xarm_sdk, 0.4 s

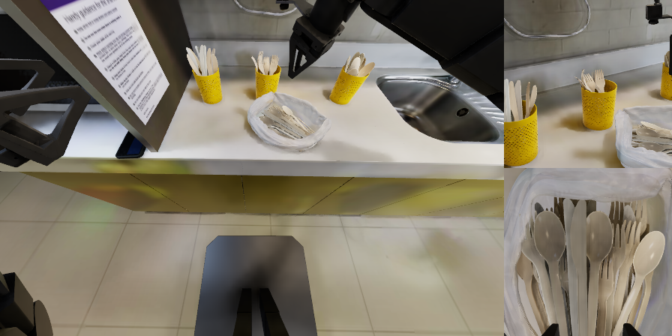R 594 -81 191, 20 25 -95, 79 -62 1, 28. L 395 266 266, 82 -57 4, -57 -82 0, 99. Base. Camera 218 26 363, 51 -1 -86, 0 -100 1
right.set_servo_cartesian([594.3, -81.2, 190.7, 179.6, -18.5, 51.9])
right.set_gripper_position(238)
left.set_servo_cartesian([395.1, 266.3, 266.4, 1.6, -87.9, 143.7])
left.set_gripper_position(840)
base.move(0.0, 0.0, 0.0)

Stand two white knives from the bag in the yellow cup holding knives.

right.set_servo_cartesian([604.4, -59.8, 146.5, 180.3, -13.5, 52.1])
right.set_gripper_position(250)
left.set_servo_cartesian([395.2, 266.4, 266.5, 1.4, -87.9, 143.9])
base.move(0.1, 0.1, 0.0)
